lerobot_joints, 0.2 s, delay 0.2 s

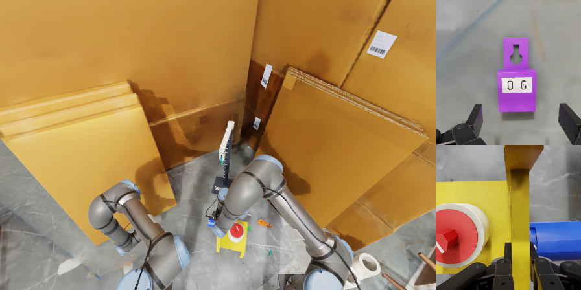R joints -41 -149 -112 -13 97 -121, 415 5 335, -14 3 -99, 21 98 0, 18. L joints -44 -185 -91 6 90 235, 430 564 80, 0 0 -100, 17 99 0, 78. Camera -73 52 1576, 70 -1 -72, 0 -100 2
{"right_j1.pos": -41.4, "right_j2.pos": -149.3, "right_j3.pos": -111.6, "right_j4.pos": -13.3, "right_j5.pos": 97.1, "right_j6.pos": -120.7, "right_grip.pos": 20, "left_j1.pos": -43.8, "left_j2.pos": -185.3, "left_j3.pos": -90.9, "left_j4.pos": 6.0, "left_j5.pos": 90.1, "left_j6.pos": 235.3, "left_grip.pos": 89}

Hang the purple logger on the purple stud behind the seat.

{"right_j1.pos": -41.4, "right_j2.pos": -149.3, "right_j3.pos": -111.6, "right_j4.pos": -13.3, "right_j5.pos": 97.1, "right_j6.pos": -120.7, "right_grip.pos": 0, "left_j1.pos": -43.4, "left_j2.pos": -191.7, "left_j3.pos": -83.5, "left_j4.pos": 4.8, "left_j5.pos": 89.6, "left_j6.pos": 235.1, "left_grip.pos": 90}
